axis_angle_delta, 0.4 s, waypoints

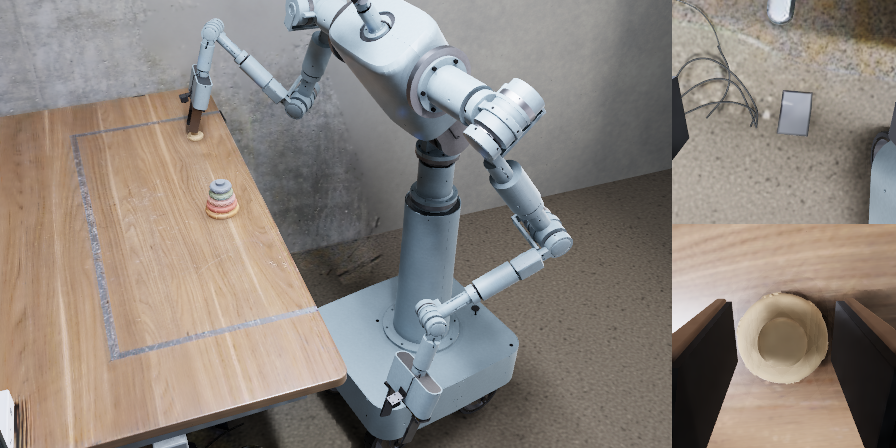R 435 -660 49, 27 -7 -96, -25 -97 0, 42. L 352 409 -324, 32 1 -95, -1 -100 -1, 88. Base. Camera 1063 1323 1154, -41 -69 -59, -86 50 0

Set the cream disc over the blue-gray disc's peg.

right position: -0.1 0.1 -1.5; rotation: 0.73 0.66 -0.16 0.3; gripper: 1.3
left position: 0.0 0.0 0.0; rotation: 0.18 -0.84 -0.52 0.1
